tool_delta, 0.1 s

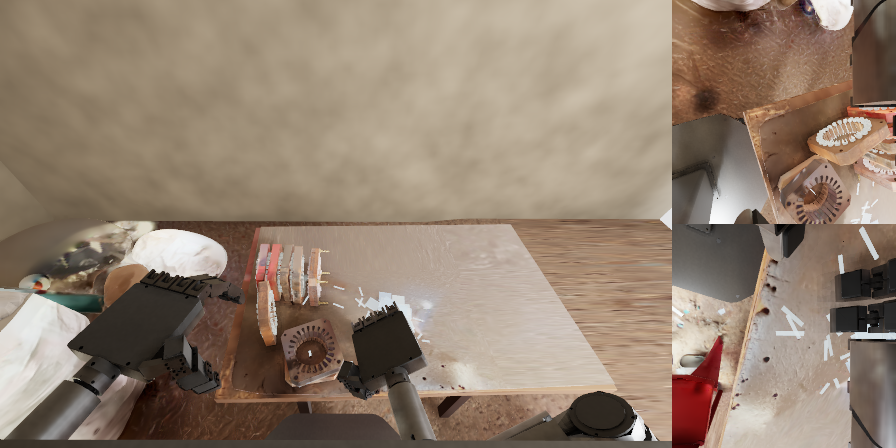R 112 720 249, 33 93 -17, -52 3 -85, 52, tips -107 -44 148, -128 -97 148, -106 -117 150, -51 -80 42, -34 -101 42. L -231 530 218, 12 99 -8, -41 12 91, 131, tips -106 20 158, -179 163 137, -155 185 137, -47 84 40, -29 104 40. Base. Camera 758, 0 70 72, 100 -1 0

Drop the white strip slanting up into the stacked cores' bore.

R499499501500500500499t500500500i500500500m500500500r500500500l500500500 L500500500500500500498t500500500i500500500m500500500r500500499l500500500 B500500500
